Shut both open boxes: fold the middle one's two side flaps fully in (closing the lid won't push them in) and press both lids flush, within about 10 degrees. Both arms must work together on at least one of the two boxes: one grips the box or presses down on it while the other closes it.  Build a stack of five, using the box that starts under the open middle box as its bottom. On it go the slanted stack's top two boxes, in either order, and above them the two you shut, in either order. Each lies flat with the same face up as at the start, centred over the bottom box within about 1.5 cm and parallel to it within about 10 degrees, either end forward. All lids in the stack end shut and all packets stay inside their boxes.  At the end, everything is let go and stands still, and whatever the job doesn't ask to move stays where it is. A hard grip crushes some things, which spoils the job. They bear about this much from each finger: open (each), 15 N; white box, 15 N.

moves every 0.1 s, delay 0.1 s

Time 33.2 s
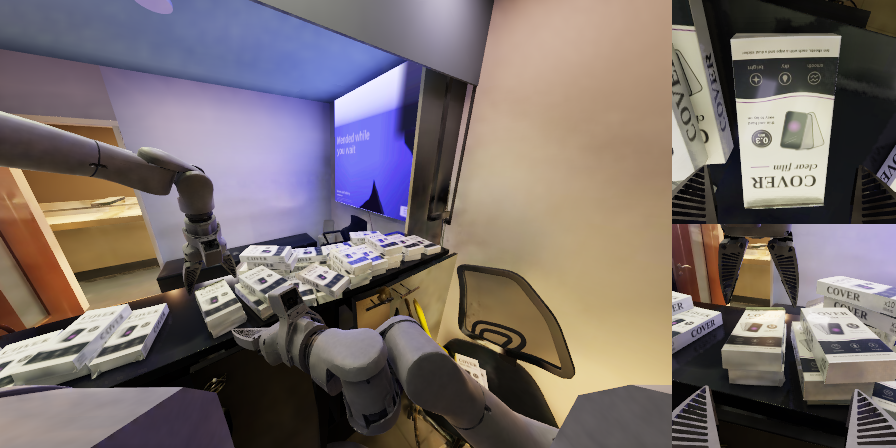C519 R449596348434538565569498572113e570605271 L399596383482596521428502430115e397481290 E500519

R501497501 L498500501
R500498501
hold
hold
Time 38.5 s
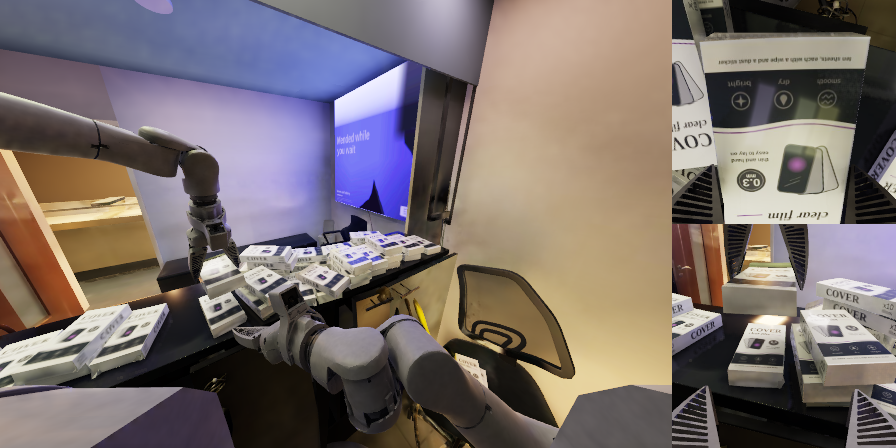C519 R449596348433537565569498572113e570605271 L407584383482596521429502430104e400477290 E500519

L550500521e549478530
L552499525
L554500525
L553503523500499501500
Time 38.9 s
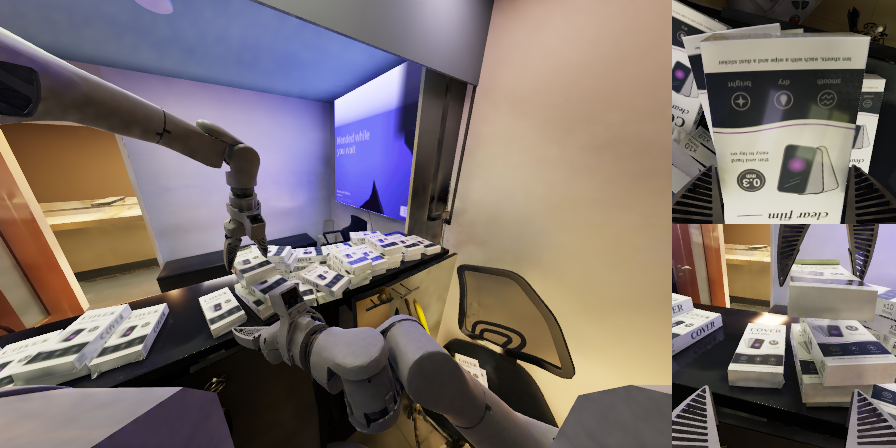C519 R449596348433537565569498572113e570605271 L429582391482596521429502430104e416470300 E500519

L553504521e550499526
L553504521e553501524
L555502525
L556502524
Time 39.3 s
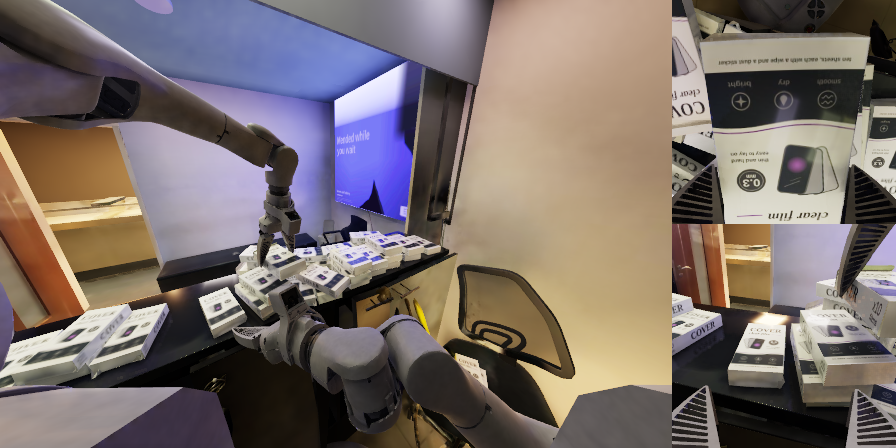C519 R449596348433537565569498572113e570605271 L450582400482596520429501429104e434471309 E500519

L555504522
L555506521
L555508521500499500500e557527517
L544519516e550528513
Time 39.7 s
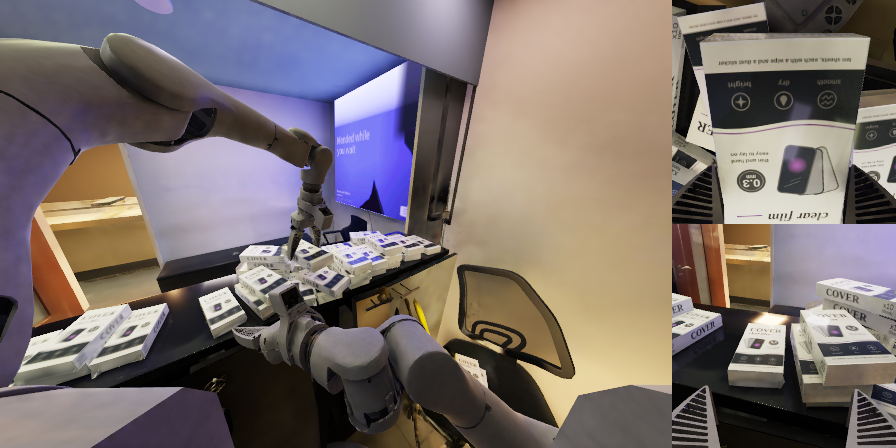C519 R449596348433537565569498572113e570605271 L469582407481596521429501429104e450476317 E500519

L535527513
L520537507
L510542502
L502533499
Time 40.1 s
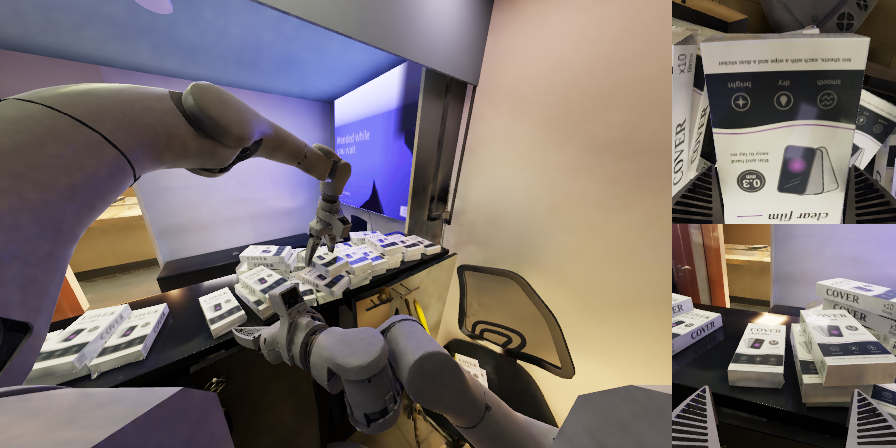C519 R449596348433537565569498572113e570605271 L483593412482596520430501429104e465487321 E500519

L503524498
L504515499e510503499
L504512498e511502498
L506503499
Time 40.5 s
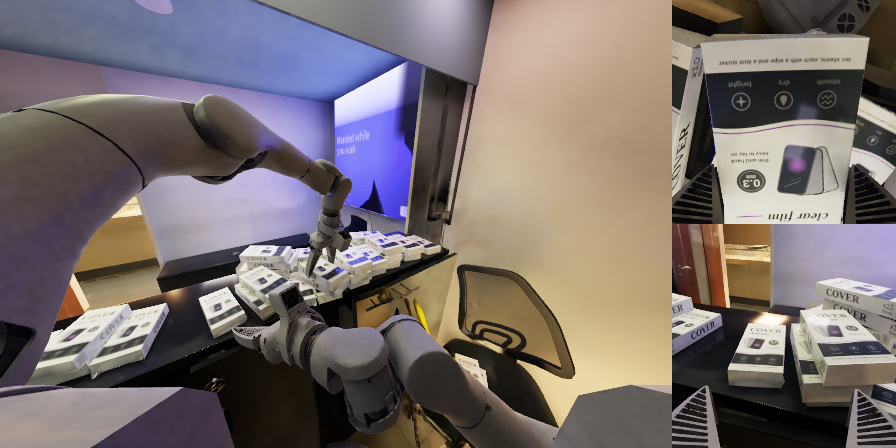C519 R449596348433537565569498572113e570605271 L483602411481596519430501428104e466490322 E500519

L504500501
L501499503
L502499503
L501499503
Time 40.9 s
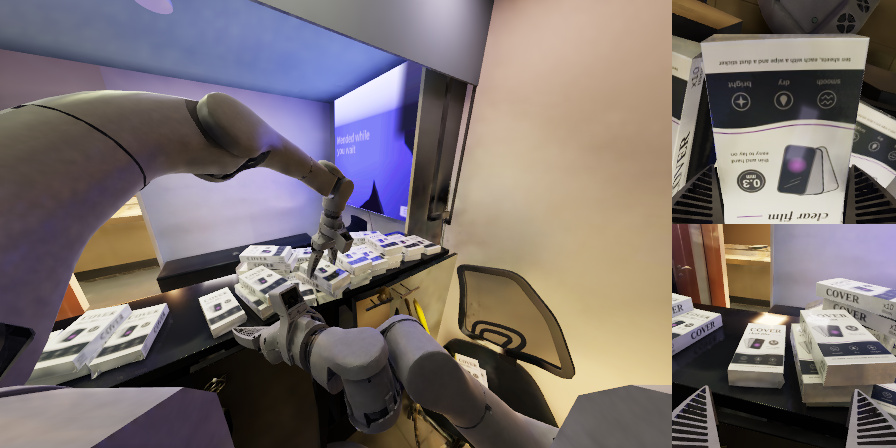C519 R449596348433537565569498572113e570605271 L484603410481596520430501429104e467489322 E500519

L501500502
L501500502
hold
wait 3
L500500500500500500514
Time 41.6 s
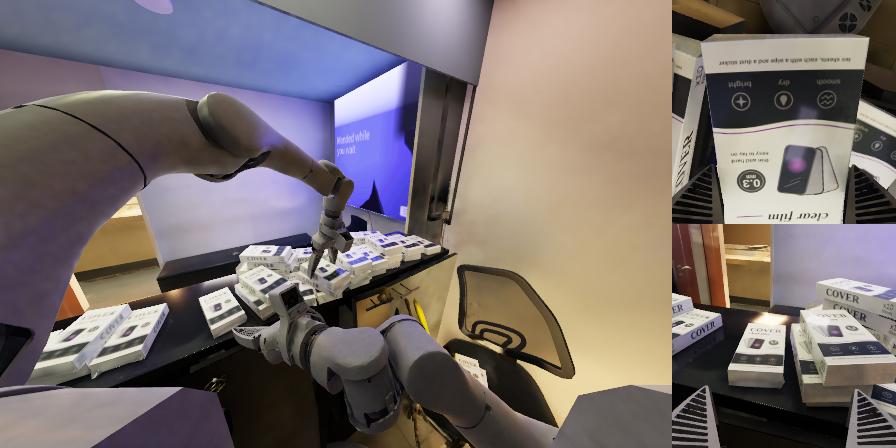C519 R449596348433537565569498572113e570605271 L485602411481596520430501429104e468489322 E500519

L500500500500500500508
hold
hold
hold
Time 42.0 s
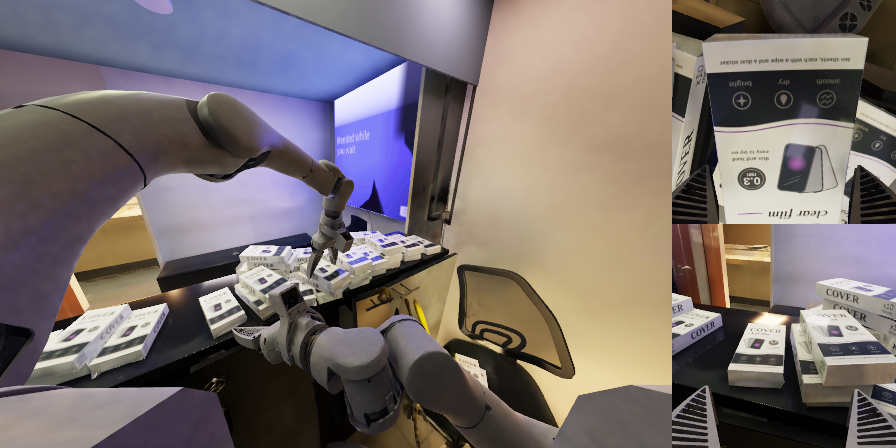C519 R449596348433537565569498572113e570605271 L485602411481596520430501429112e468489322 E500519

hold
L500491500
L500480500
L489470496500499500500
L478465493
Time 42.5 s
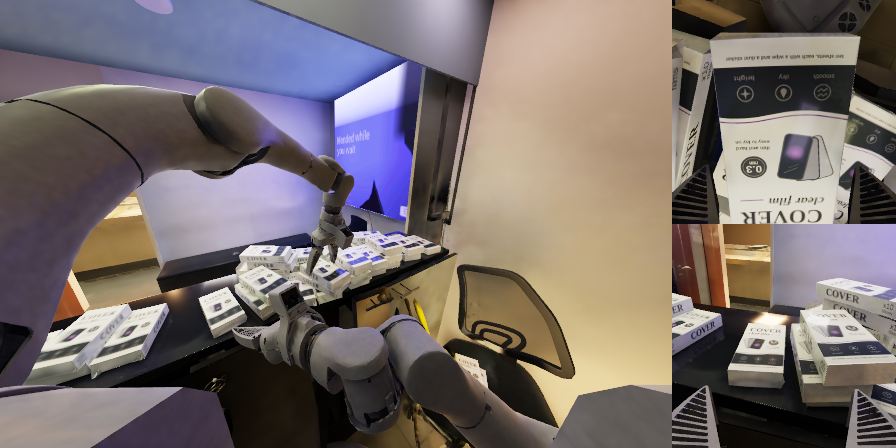C519 R449596348433537565569498572113e570605271 L484598411481596520430501428112e466487320 E500519

L462475488500498500500
L452487485500497500500e473472486
L448493485500496500500e472475486
L450493485
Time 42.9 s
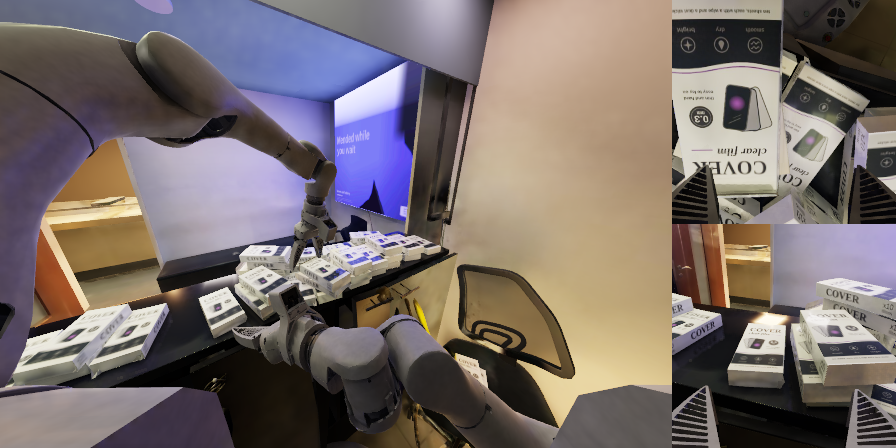C519 R449596348433537565569498572113e570605271 L468591406480596520433501426112e457477316 E500519

L450494484500498499500
L449494484500497500500
L451494485500497500500
L452495486500498500500
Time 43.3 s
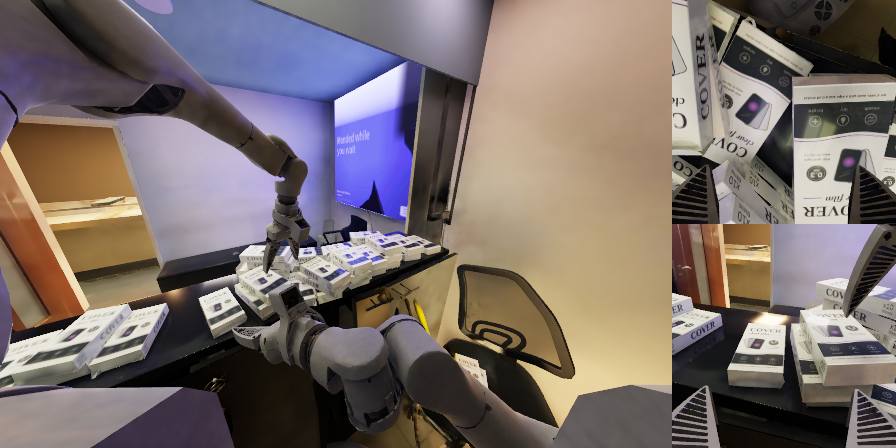C519 R449596348433537565569498572113e570605271 L448589399479596518437501423112e446470310 E500519

L462496489
L473497491500499499500e471497491
L487498495e480500495
L494500497
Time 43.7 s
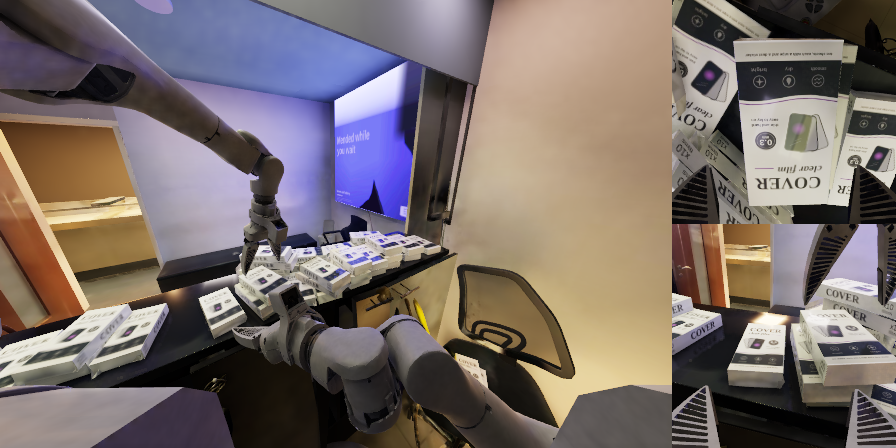C519 R449596348433537565569498572113e570605271 L434588396479596518438501421112e436467306 E500519

L498499500
hold
hold
L498508500
L499516500
